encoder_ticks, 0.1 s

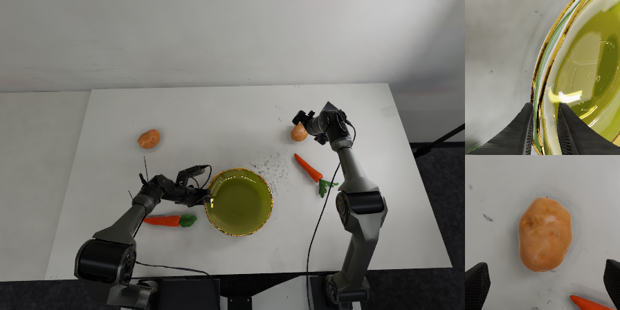R joints 2 127 -112 0 57 41, 539 -272 113, 38 2 -92, -57 -78 -25, 92. L joints -11 102 -53 -49 49 20, 290 117 59, 2 -55 -83, 5 -83 55, 18. Camera 76 28 941, 40 -1 -91, -3 -100 0
2076,3494,771,2052,2700,2519,92,1923,3207,1447,1490,2601,2280,18

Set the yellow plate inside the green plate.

2079,3554,754,2049,2656,2552,93,1949,3188,1436,1515,2640,2275,18
